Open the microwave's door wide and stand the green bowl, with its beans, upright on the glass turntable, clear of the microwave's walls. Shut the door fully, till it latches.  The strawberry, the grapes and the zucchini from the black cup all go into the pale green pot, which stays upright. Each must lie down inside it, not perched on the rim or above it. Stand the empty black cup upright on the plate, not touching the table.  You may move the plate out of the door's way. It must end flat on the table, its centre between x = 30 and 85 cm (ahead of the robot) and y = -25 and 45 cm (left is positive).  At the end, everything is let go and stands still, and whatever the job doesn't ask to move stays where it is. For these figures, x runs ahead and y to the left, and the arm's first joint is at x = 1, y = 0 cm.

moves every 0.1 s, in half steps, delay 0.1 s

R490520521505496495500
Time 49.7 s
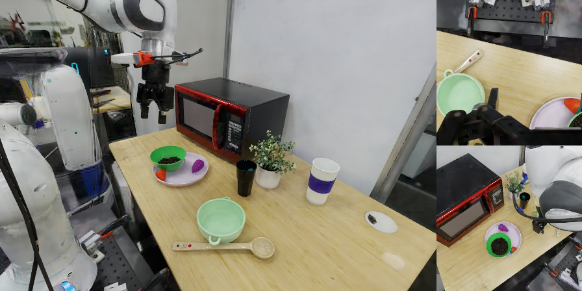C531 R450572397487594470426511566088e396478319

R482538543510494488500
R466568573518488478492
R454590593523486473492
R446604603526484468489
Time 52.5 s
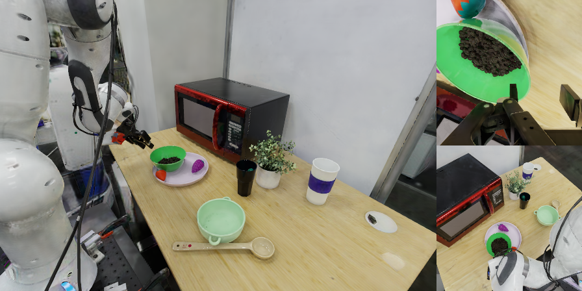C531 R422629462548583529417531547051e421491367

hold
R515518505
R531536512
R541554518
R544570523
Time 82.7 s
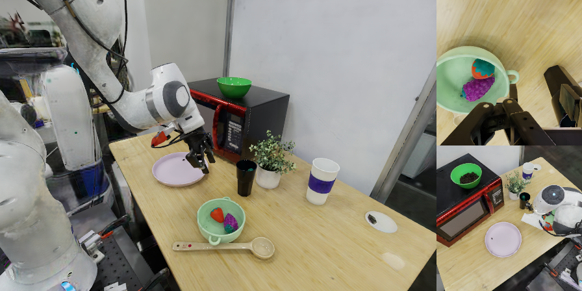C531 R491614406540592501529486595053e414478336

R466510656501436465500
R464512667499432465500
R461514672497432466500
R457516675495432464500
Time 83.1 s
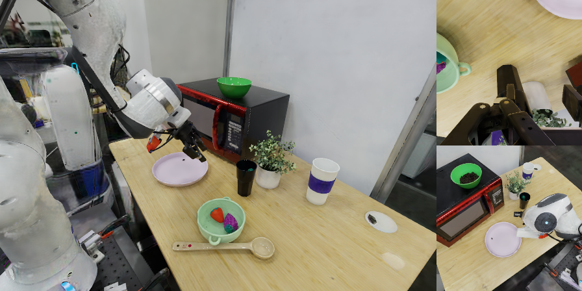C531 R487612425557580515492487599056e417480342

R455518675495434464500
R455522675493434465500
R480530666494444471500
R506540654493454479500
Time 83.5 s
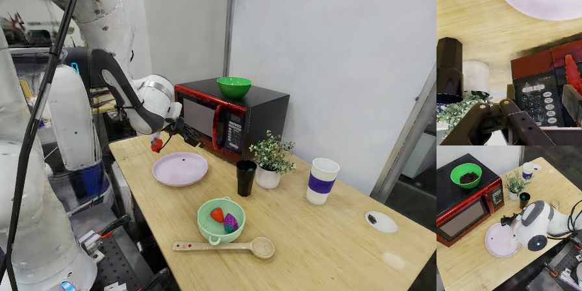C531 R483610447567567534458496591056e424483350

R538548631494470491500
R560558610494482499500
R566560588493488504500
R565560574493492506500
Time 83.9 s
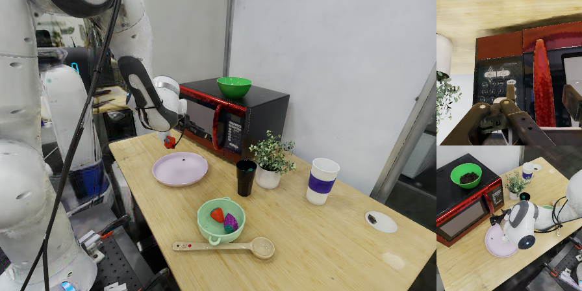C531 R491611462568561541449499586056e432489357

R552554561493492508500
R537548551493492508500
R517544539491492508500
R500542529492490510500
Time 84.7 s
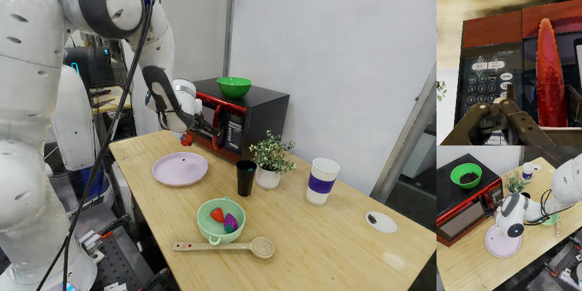C531 R500613470568561541449500586056e440495362

R486536509494494509460
R491526508495496507460
R493514506498500502460
R495504503500502500460
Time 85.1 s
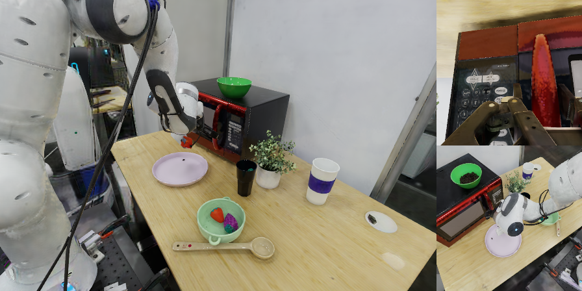C531 R499618471564565541446500584033e442496364

R496498501500502500467
R501498494500502500475
R501498494500502500475
R501498494500502500475
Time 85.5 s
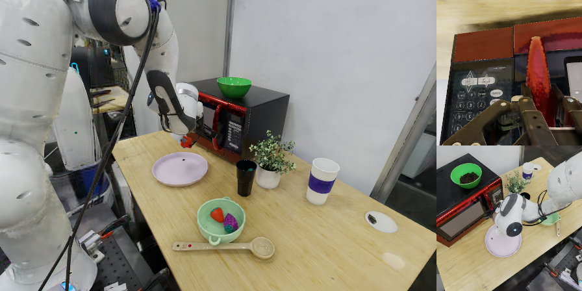C531 R499618471564565541446500584025e442497364

R501498494
R501498494
R501498494
R501498494
R501498494
R501498494
R501498494
R485496485502502498490
R470496476
R452494465503502495490
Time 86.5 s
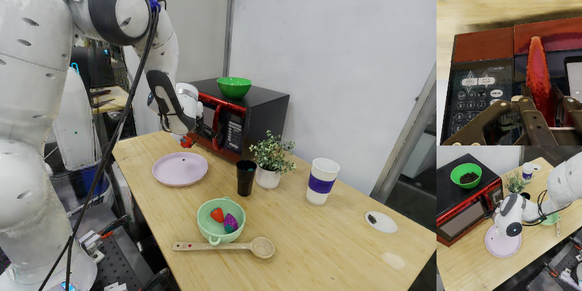C531 R498618471564565541446500584025e441496364

R433492455503502493490
R417492446503500493490
R404492441503496493490
R393492441503494493490
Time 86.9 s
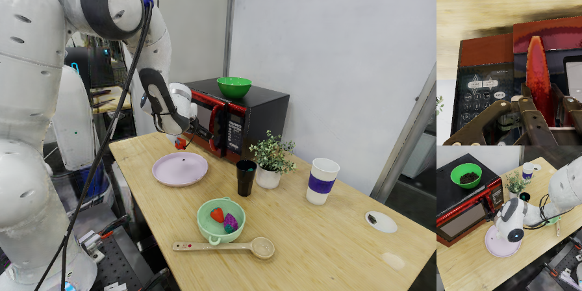C531 R492618467567563540449500586025e437494363

R395492447504494491490
R396490453506494489490
R397490458506496489490
R394490463506496489490
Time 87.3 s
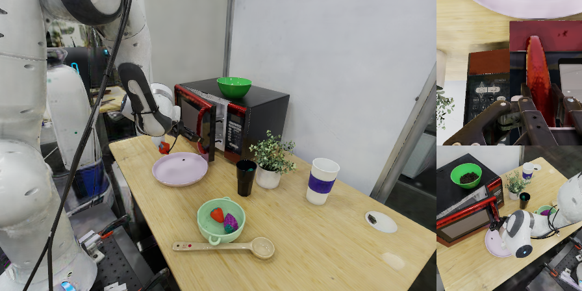C531 R478617460569560541449500586025e429489360

R393490465506496491490
R391490470504496491490
R390490474505496493490
R390490480505498493490
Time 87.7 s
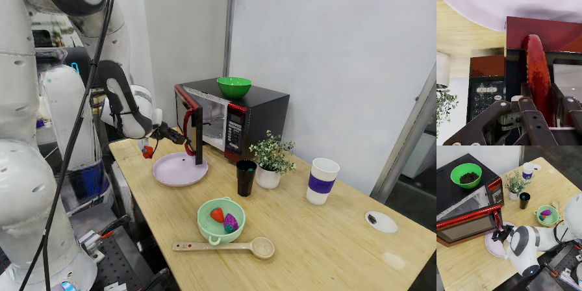C531 R464616456571557541449501586025e423486359

R390490484507498492490
R390490491506498491490
R391490495506498491490
R391490498507498492490
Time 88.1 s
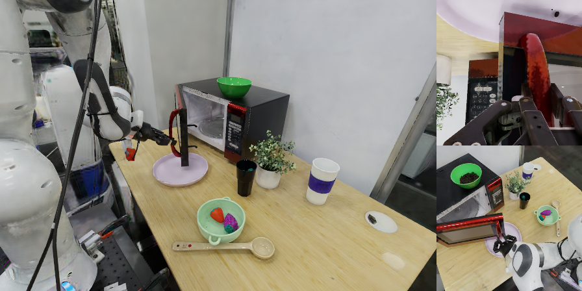C531 R450616454573554542450501587024e417485359

R392492502507498492490
R393492508509500492490
R394492512508500490490
R394492518506502491490
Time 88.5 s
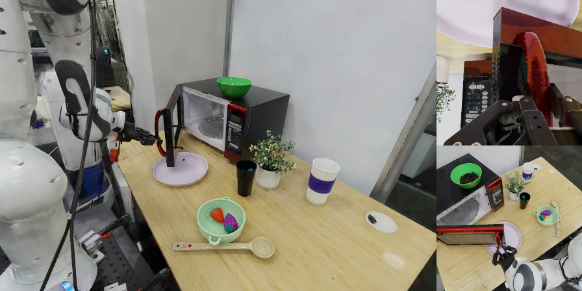C531 R436615454575550542450501587023e414486362

R390492523507502492490
R388492530507502492490
R385492535507502492490
R384492541507502492490
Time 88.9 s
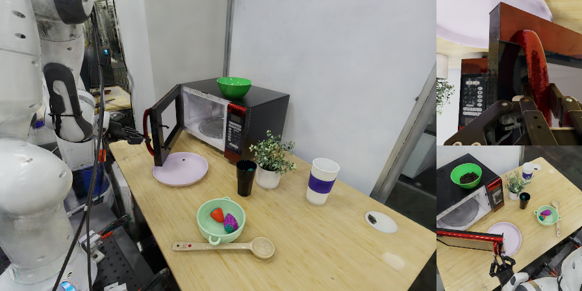C531 R423615457578547541452502588023e411490368

R381492548507502494490
R383494553507502494490
R382494560507502494490
R383494568507502494490
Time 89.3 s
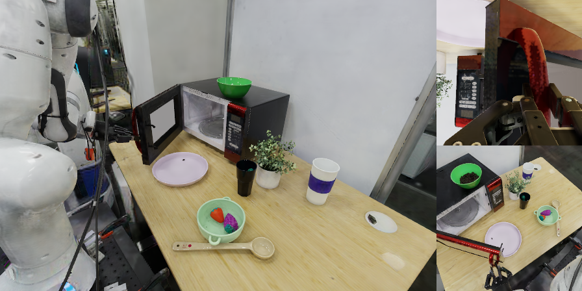C531 R411614461581542541454502589022e408495376

R385494573507502496490
R390494580507502496490
R395494584505504495490
R402494588505504495490
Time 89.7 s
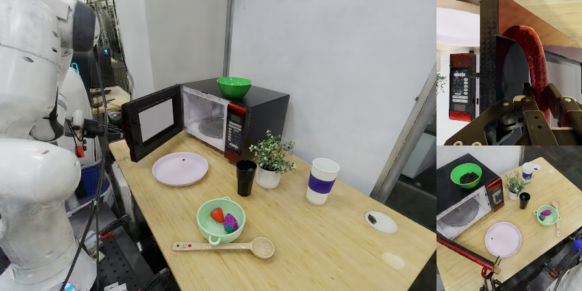C531 R398614468583539541455501590021e402503384

R407494593505506493490
R414496594505506495490
R422496594505506495490
R444496575503506495490
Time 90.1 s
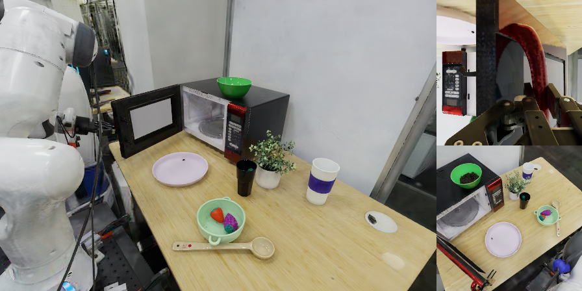C531 R386614477584536540457501590019e396511390

R465496556
R482496541
R490496531
R495496526502500500527
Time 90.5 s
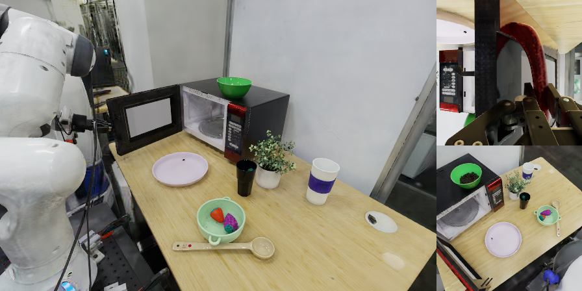C531 R382614481586535538459501591018e393516393

R497496523502500500527
R500496520502498500527
R499500513502498500518
R497504503502496500509
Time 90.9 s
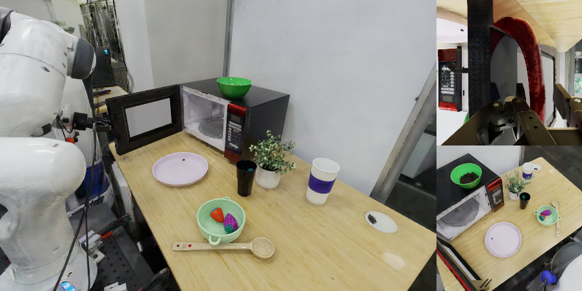C531 R382612485586535538460501592045e392518394

R495506497
R497504495
R497500495
R497498495
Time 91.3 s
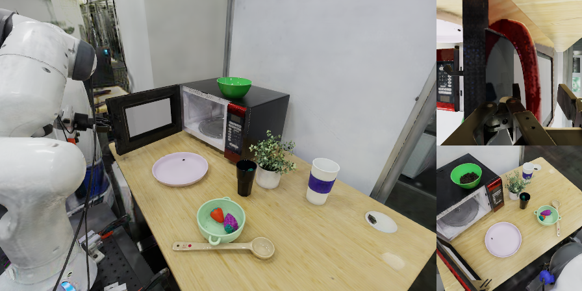C531 R382613485586534538459501591045e392518394

R497498495
R499498494
R501498496
R503496497
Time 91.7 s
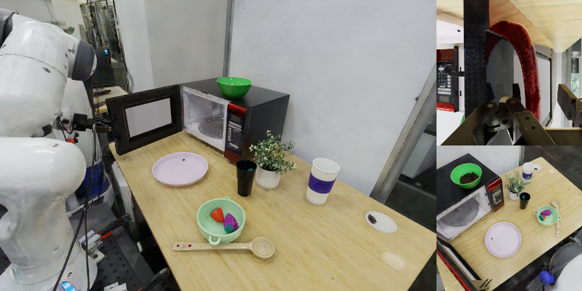C531 R381614484585534539458501591045e392518394

R503496497
R504494499
R504494499
R504494499
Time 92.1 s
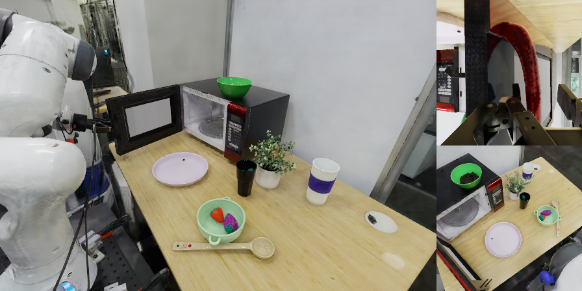C531 R381614484585534539458500591045e392518394

R502496500
hold
hold
hold
